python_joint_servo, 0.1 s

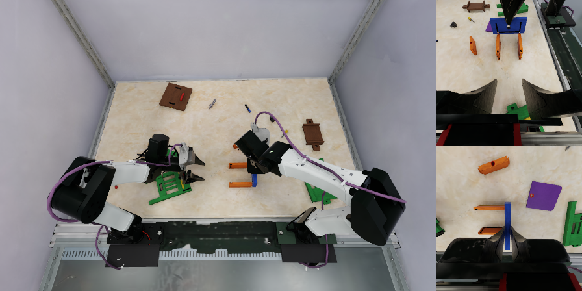R joints 46 78 50 -39 21 42, 224 -135 88, 49 1 -87, -1 -100 -1, 13. L joints -22 89 26 22 62 38, 221 66 65, 0 -96 -29, -100 0 0, 60. Camera -108 -19 862, 48 3 -88, 0 -100 -3
right.servo_j([0.796, 1.360, 0.871, -0.688, 0.373, 0.730])
right.gripper.move(0.013)
left.servo_j([-0.388, 1.549, 0.456, 0.383, 1.081, 0.668])
left.gripper.move(0.060)

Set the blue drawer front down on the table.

right.servo_j([0.798, 1.390, 0.870, -0.684, 0.377, 0.732])
right.gripper.move(0.000)
